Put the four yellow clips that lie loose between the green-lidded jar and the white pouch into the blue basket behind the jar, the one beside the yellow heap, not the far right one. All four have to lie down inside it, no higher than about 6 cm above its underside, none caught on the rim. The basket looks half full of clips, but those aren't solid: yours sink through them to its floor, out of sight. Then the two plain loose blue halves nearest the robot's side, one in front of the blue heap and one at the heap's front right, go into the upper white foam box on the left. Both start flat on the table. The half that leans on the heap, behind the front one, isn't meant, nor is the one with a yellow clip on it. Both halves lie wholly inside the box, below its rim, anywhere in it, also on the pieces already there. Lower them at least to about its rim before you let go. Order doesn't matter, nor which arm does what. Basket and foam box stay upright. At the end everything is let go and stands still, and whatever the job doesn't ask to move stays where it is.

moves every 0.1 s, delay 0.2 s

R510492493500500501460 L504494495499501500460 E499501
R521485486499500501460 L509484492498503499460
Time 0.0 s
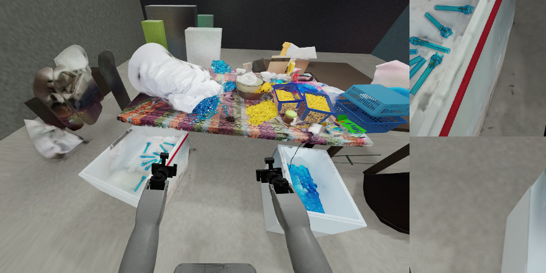C547 R589691357511564576599484499089e578656206 L440683363491559581599514500089e448656210 E500547

R522487486499500500460 L508485492498503499462
R523489484499500500468 L507484492499502500482
R521487482498500502484 L510484490498503500500
R524483480 L513482488497504499500
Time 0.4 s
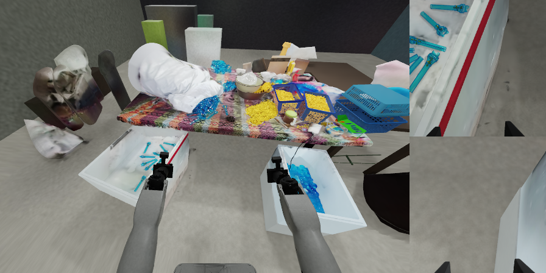C547 R597684353510564576599485499027e582656203 L441679360493561579599514498035e447656208 E500547

R527483480499500501500 L511480488497504499500
R528482480 L510478487498504499500
R526484480498499501500 L512479487498504499500
R515492487 L508488492
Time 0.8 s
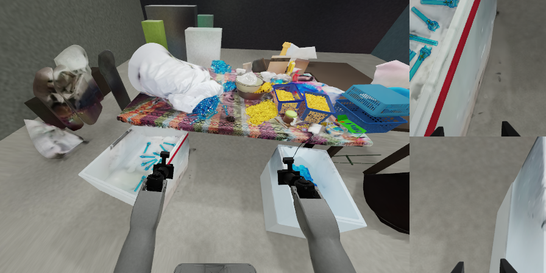C547 R606676346509565576599488499022e588654198 L445672354499564577599512492035e445656206 E500547

R517490487 L508488492498502500500
R520486484499500501500 L510484489497503500500
R524484480 L512480485497504500500
R519489486e518485488 L505483492498503501500
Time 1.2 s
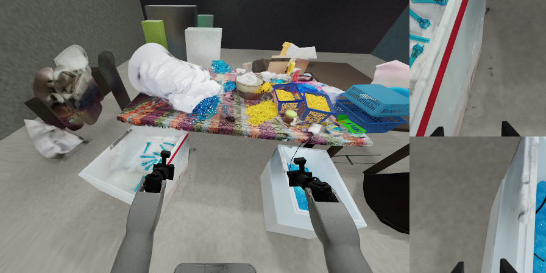C547 R613670341506565575600490500022e594652194 L450668350502566575599509488035e439654204 E500547

R505495494e514492494 L498487496e441481507
R508493491498499501500 L501485492498503502500e438478509
R519485484 L506478489498504501500
R528480480499500501500 L508473488498505501500e439471514
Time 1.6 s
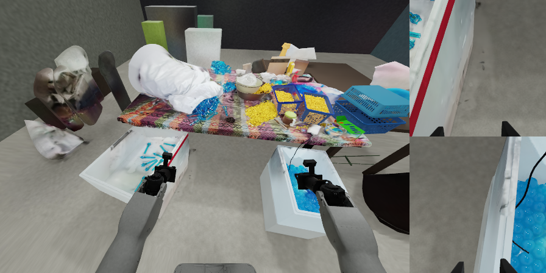C546 R621666341506566575600491500022e603647194 L455665349504569572599508486035e426647207 E500547

R519488487 L505479493499504501500e453476513
R514491488498499501500 L505479493499503501500e463479512
R517487485498499502500e523486487 L506478490498503501500
R527481480e528483483 L510476488498505500500
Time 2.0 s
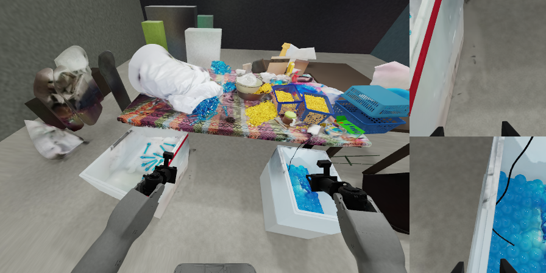C546 R630659336505567574600493500022e610643190 L457658345507571570598507483035e409639210 E500547

R522488486 L507484493499504500500e472480512
R515490487498499501500 L504484494499503501500e477482511
R515488484498499503500 L506480491499503501500
R526481481 L511477488498504500500
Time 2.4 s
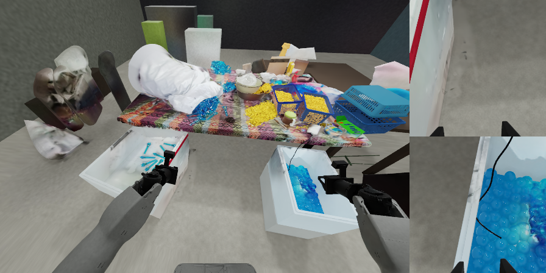C546 R638653330503568574600494501022e617639185 L461653341511573567597505478035e399633213 E500547

R519489488e524482487 L508484492499503500500e476479514
R514491488498499501500e526479486 L505484493499503501500e477479513
R518487483497499502500 L504479492499503501500
R529480481 L509476488498504500500
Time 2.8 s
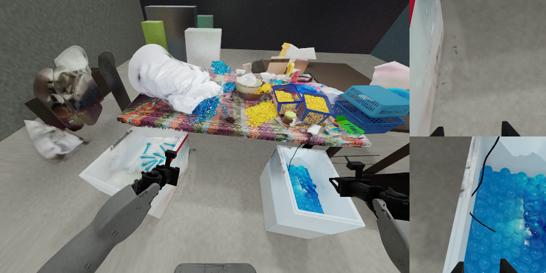C546 R645648325501569573600497501022e623634181 L464648337515575564597503475035e393628217 E500547

R516489488 L509484492499503500500e482481513
R513491488498499501500 L506485494499503501500e480477515
R515489486498499503500e522474485 L502483494499503501500
R523486484e525470483 L503481494
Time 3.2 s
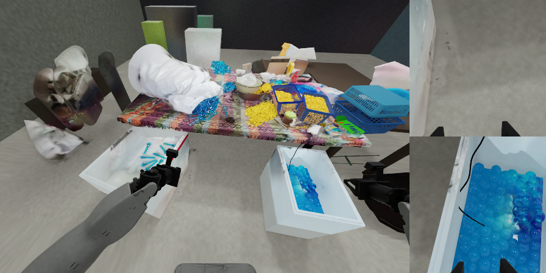C546 R653641320501569573600499500022e631627177 L468643332518577561596501471035e387623220 E500547

R519489487 L506485493499503500500e485480512
R508497493 L505492495e481475515
R505499493e513482490 L499490499
R507496493e516477490 L497488501
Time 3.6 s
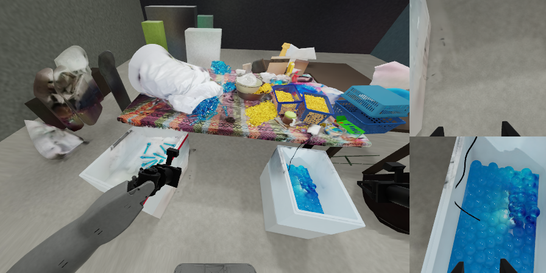C546 R661635315502570572600498500022e638619172 L471639329522579557594498467035e383618223 E500547

R511496492498499500500 L505490496500502500500e487479513
R509496494 L505492496e483473515
R506498495 L498490499
R505498495e510483493 L496487503
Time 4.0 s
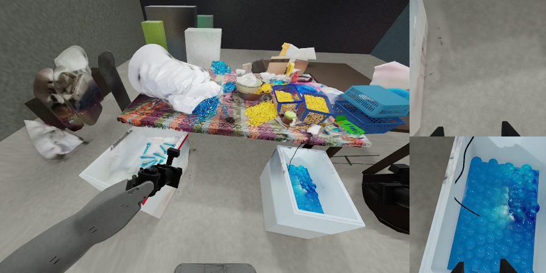C546 R663633313500570571600499500022e642613169 L472638327523579556594497466035e379612227 E500547

R506498495e512481493 L503492498500501500500e490480512
R508498495 L504494497e487475515
R505499497 L499491500e487474514
R502500498 L494488506502500502500
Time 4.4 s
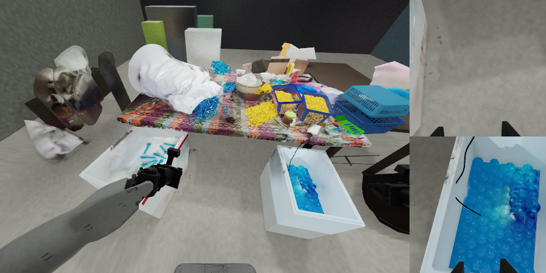C546 R664632312500570571600500501022e644610167 L473637326523580556594497465035e375606230 E500547

R501501498 L498493503
R501501498 L501498499
L501499498
L501499498
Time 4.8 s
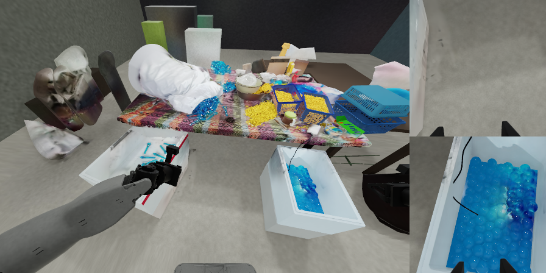C546 R665632312500570571600500501022e645609167 L471633329521578558594499466035e372601232 E500547

L501499499
hold
L500498500
L500498500
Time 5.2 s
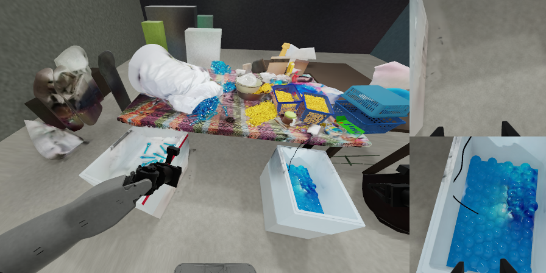C546 R665632311500570571600500501022e645609168 L471634328521579558594500466035e372601233 E500547

hold
B505499499
B510499499
B515498500
B518497500
B520497500
B520496500
B520497500
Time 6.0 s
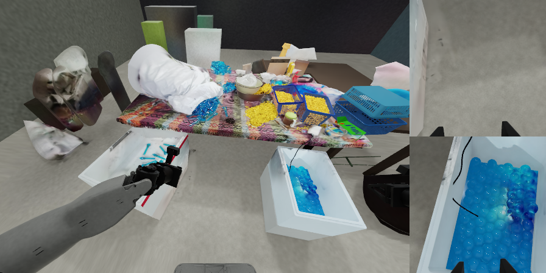C546 R666631312500571571600500501022e646608168 L472633329521579558594500466035e374600234 E500547

B520497500
B520497500
B520496500
B521496500
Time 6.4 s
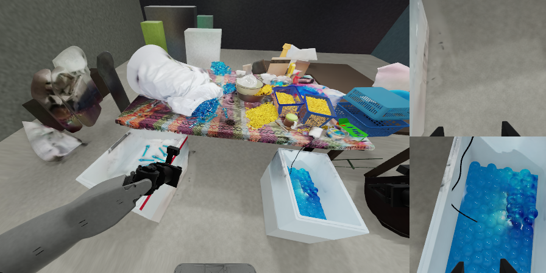C546 R663627312500571571600500501022e643603168 L469628329521579558594500466035e370595233 E500547

B521496500
B521497500
B520497500
B520497500
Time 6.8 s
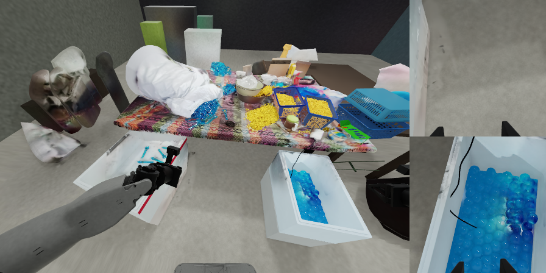C546 R668634308500571571600500500022e647611164 L474636326522579558594500465035e375603231 E500547

B520496500
B520496500
B520496500
B520497500
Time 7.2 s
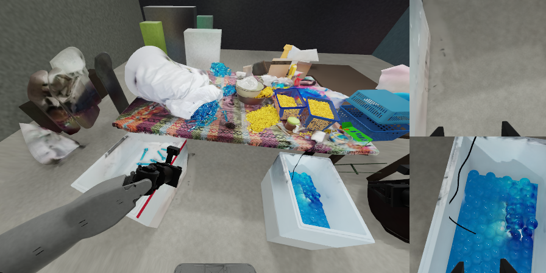C546 R665632314499571571600500502022e646608169 L470633328521579558594500467035e373600232 E500547

B520497500
B520497500
B521496500
B521496500
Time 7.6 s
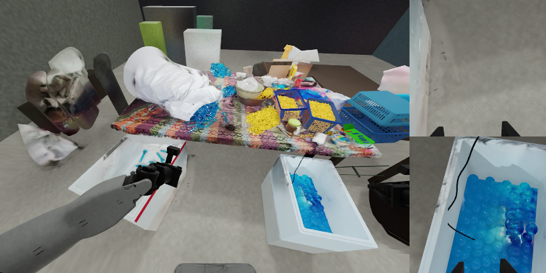C546 R667632312499571571600500501022e647608168 L473633329521579558594500466035e374601233 E500547

B521496500
B520497500
B520497500
B520497500
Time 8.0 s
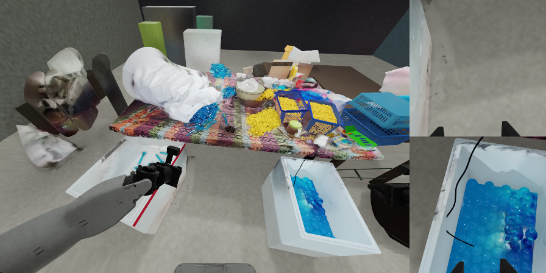C546 R665633308500571571600500500022e644610164 L471635325522579558594500466035e372602230 E500547

B520496500
B520496500
B520496500
B520497500
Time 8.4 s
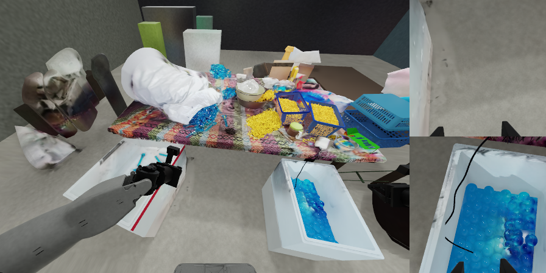C547 R665633311500571571600500501022e645609167 L471634328521579558594500466035e372602232 E500547

B520497500
B520497500
B520496500
B520496500
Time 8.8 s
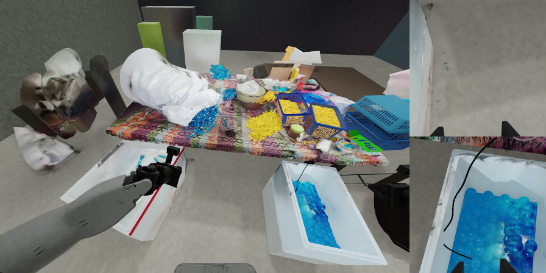C546 R663633312500571571600500500022e642610167 L469635329522579558594500466035e370602234 E500547

B520496500
B521497500
B521497500
B521497500
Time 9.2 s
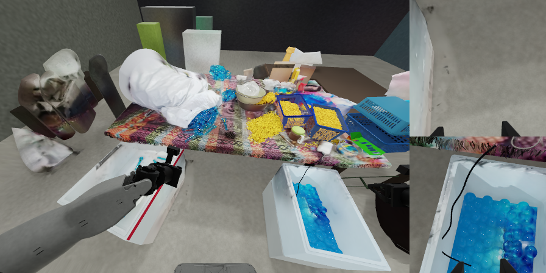C546 R665633312500571571600500500022e644610168 L471635330522579558594500465035e372602235 E500547

B520496500
B520496500
B520496500
B520497500
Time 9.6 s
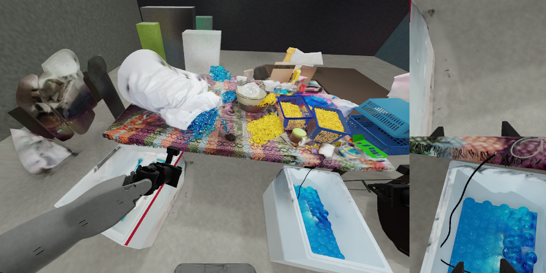C546 R663631311500571571600500500022e641607167 L469632329522579558594500465035e370599235 E500547

B520497500
B520497500
B520496500
B520496500
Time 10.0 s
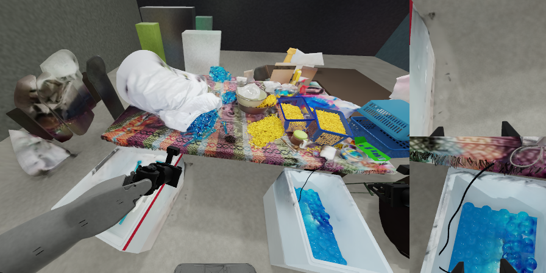C546 R662633311500571571600500500022e642609167 L468634328521579558594500466035e370601232 E500547

B520496500
B520497500
B520497500
B520497500
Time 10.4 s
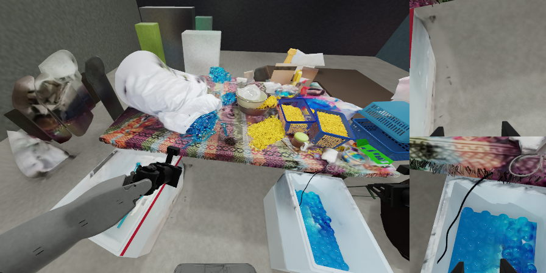C547 R665635309500571571600500500022e644611165 L471636327522579558594500465035e372603232 E500547

B521497500
B521496500
B521496500
B520496500
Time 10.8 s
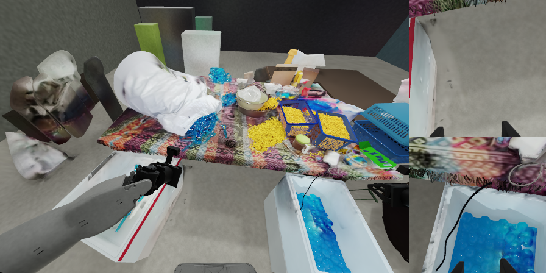C546 R665632312499571571600500501022e645608168 L471633328521579558594500466035e372600232 E500547

B520496500
B520497500
B520497500
B520497500
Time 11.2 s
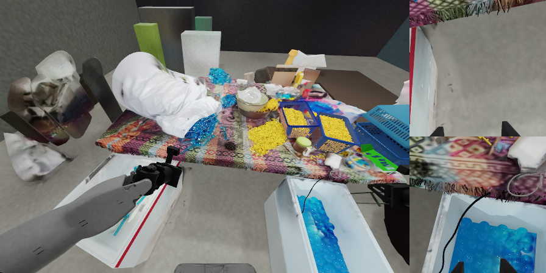C546 R664634314500571571600500500022e644610170 L470635331521579558594500466035e371602236 E500547

B520497500
B520496500
B520496500
B520496500
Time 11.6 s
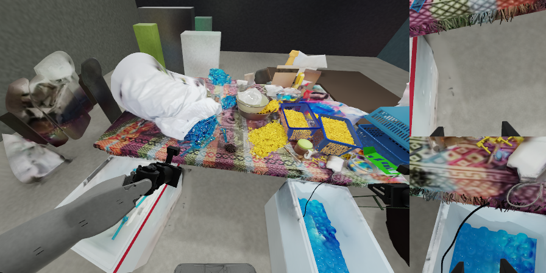C545 R664631312500571571600500500022e643608168 L469633329521579558594500466035e371600233 E500547

B521496500
B521497500
B521497500
B520497500
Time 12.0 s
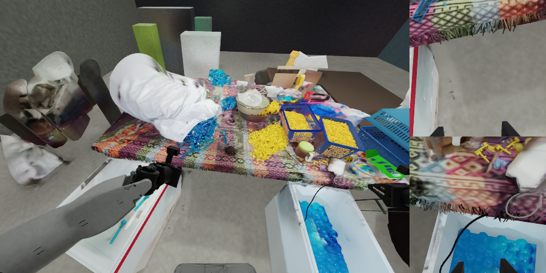C546 R664634312499571571600500501022e644610168 L469635328521579558594500466035e371602233 E500547

B520497500
B520496500
B520496500
B520496500
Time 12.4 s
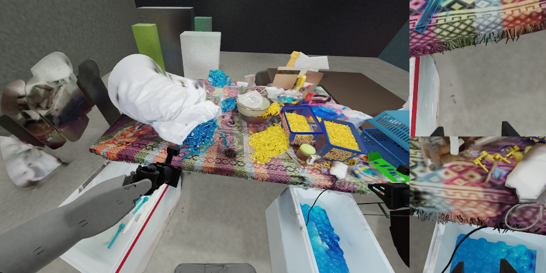C546 R666632312499571571600500501022e647608168 L472633327521579558594500467035e375601231 E500547

B520496500
B520497500
B520497500
B520497500
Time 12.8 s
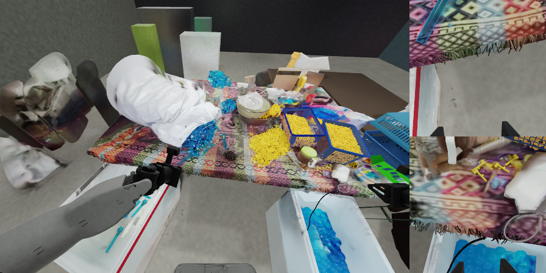C546 R666633311500571571600500500022e645609167 L472634329522579558594500466035e373601234 E500547

B520497500
B521496500
B521496500
B521496500
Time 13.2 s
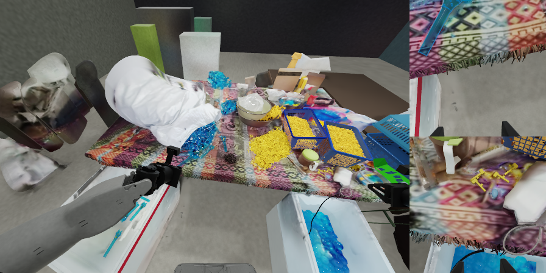C546 R667633307501571571600500499022e643609164 L473634328523579557593500464035e372601235 E500547

B520496500
B520497500
B520497500
B520497500
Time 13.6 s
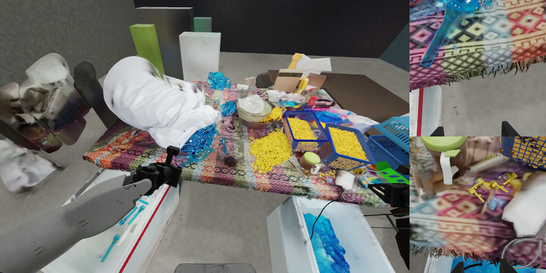C546 R666632311499571571600500501022e646608167 L471633328521579558594500466035e373601232 E500547

B520497500
B520496500
B520496500
B520496500
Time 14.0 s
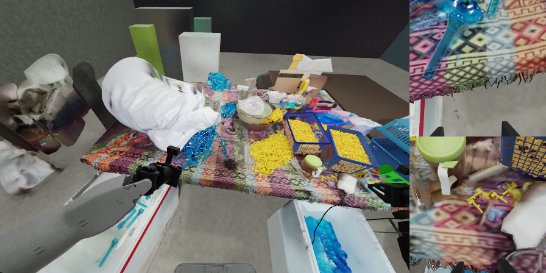C546 R663635312500571571600500500022e642611168 L469636329522579558594500465035e370603234 E500547

B520496500
B521497500
B521497500
B521497500
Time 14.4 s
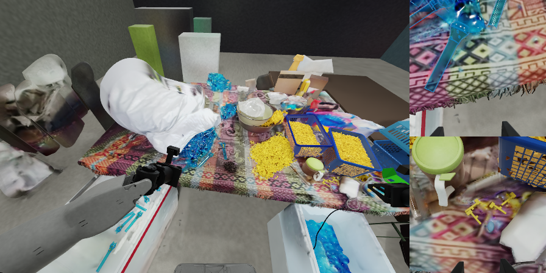C546 R660629311499571571600500501022e641605167 L466630327521579558594500466035e368597231 E500547

B520497500
B515497500
B510498500
B506498500
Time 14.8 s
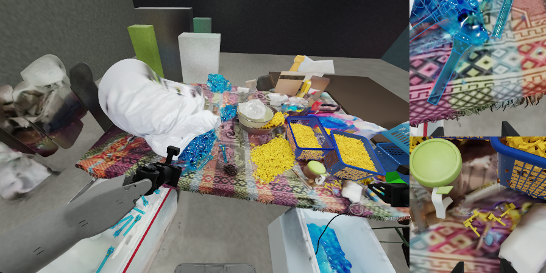C546 R663630313499571571600500501022e644606168 L469631328521579558594500467035e371598231 E500547

hold
hold
hold
hold
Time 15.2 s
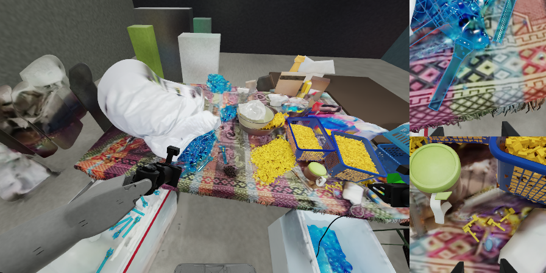C546 R665633311499571571600500501022e645609167 L470634327521579558594500466035e372601230 E500547

L496512506500506502500
L492525512499511503500
L488522511498506503500
L485520512499506504500e492481508
L490524512499512503500e492479511
L487523516500511504500e493481511
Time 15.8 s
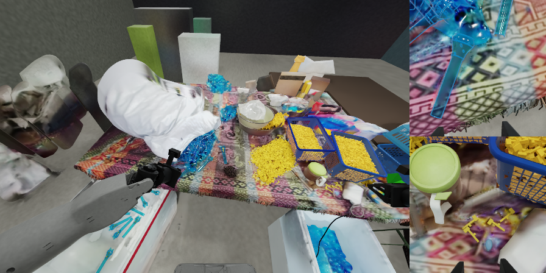C546 R665633311499571571600500501022e645609167 L470643329527580553589501454035e371599231 E500547

L479521524501508506500
L487521521500510503500
L490523517500510503500
L493527515499507503500
